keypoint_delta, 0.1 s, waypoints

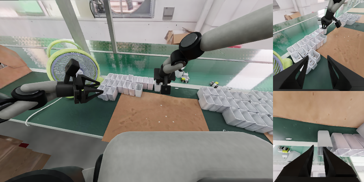R 141 330 391, 4 94 35, -100 0 10, 25. L -165 258 274, 78 40 48, 50 7 -86, 55. Base. Camera 375, 0 71 70, 100 0 0

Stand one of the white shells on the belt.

R500505500495501499504501498 L500500500502500496498499504 B500500500
